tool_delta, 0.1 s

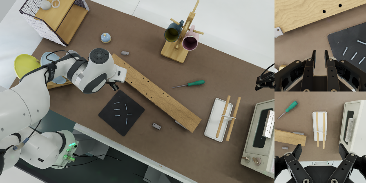R 490 598 148, 2 100 -7, 91 -5 -41, 88. L -137 887 271, -1 100 -1, 54 0 -84, 22. Camera 979, 0 97 25, 100 0 0

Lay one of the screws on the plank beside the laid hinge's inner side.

L485539509500501510499
